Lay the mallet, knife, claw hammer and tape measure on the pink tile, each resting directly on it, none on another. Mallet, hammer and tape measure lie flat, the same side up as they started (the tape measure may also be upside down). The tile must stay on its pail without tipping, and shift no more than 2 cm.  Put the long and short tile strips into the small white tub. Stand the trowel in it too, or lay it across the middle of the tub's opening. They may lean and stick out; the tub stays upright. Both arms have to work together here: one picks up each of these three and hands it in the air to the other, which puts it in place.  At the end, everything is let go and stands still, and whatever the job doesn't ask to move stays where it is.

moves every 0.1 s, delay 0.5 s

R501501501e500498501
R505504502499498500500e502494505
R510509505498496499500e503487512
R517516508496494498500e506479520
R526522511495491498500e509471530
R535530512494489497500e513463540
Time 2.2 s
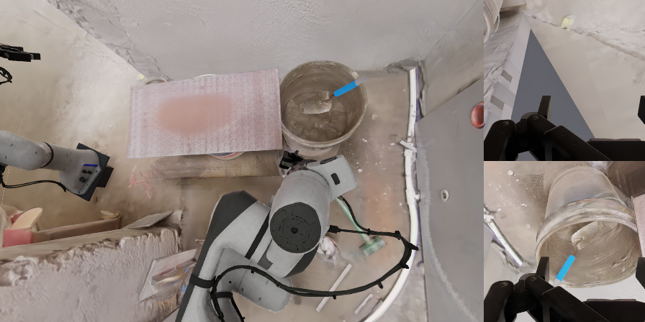C575 R514666277516589542409497540089e443618147 L273663384521587545409501541088e226620241

R544537512493488497500e516458550
R550544510491487497500e521455559
R555551508490485497500e527454568
R559557505489484497500e534456575
R563565500489483497500e541460581
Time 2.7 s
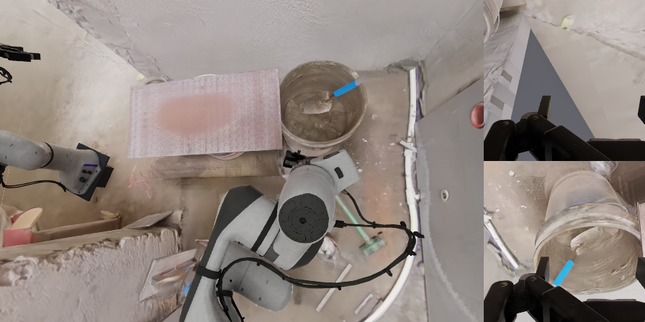C575 R518672279514591539406500533089e445613153 L273663384521587545409501541088e226620241

R565572494488483497500e548466585
R566579486487482497500e555473587
R565584477486482498500e560482588
R563588468486481498500e564491586
R560590460486481498500e567501583
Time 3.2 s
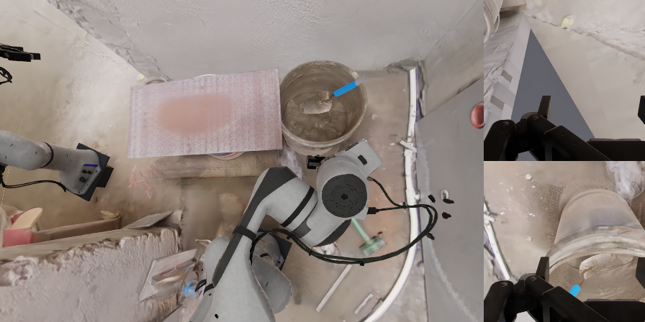C575 R534692279511595530401507515089e454600172 L273663384521587545409501541088e226620241

R555590452485481498500e569510579
R549589445485481499500e569519573
R542586440485480499500e568526566
R536581437485481500500e565532559
R530575436486481500500e561535551
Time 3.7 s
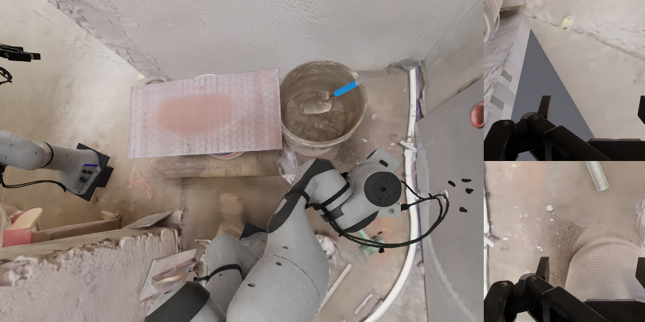C575 R554723268508598516401510490089e473593199 L273663384521587545409501541088e226620241

R525567437487482501500e555537544
R520559440488484501500e549537536
R516549446489486501500e542535529
R513540455491488501500e535531522
R512529465494490501500e526525516
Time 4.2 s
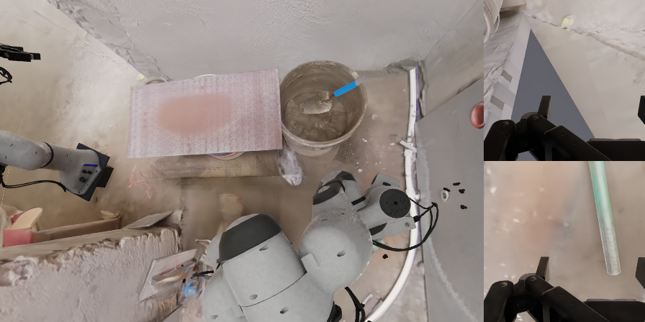C575 R565754244506600497406504465089e495600221 L273663384521587545409501541088e226620241

R511518477496492500500e518517509
R511509488498495499500e510510504
R510502496500497498500
R509499499
R508497499
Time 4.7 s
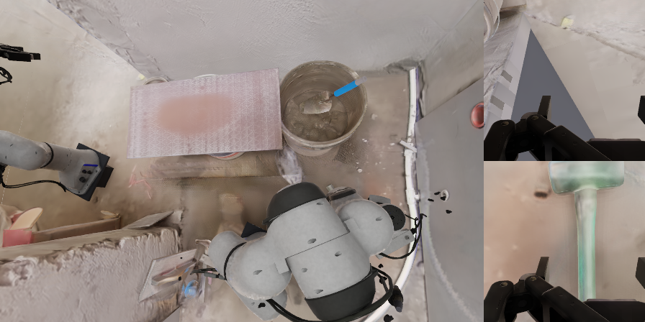C575 R567773224503599484414494450089e509610232 L273663384521587545409501541088e226620241

R507497499
R507497499
R506498499
R504498500
R502499501
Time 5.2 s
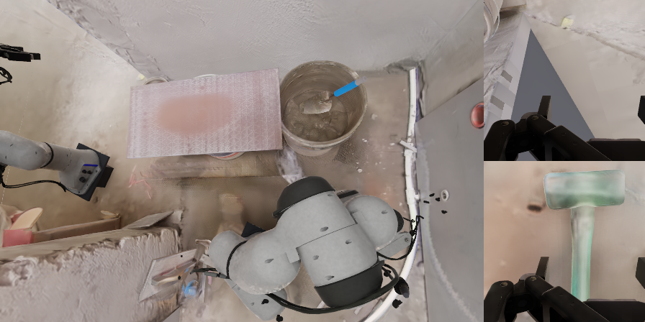C575 R568776221504598481415493447089e513614234 L273663384521587545409501541088e226620241

R500499502
R499500503
R499499502
hold
hold
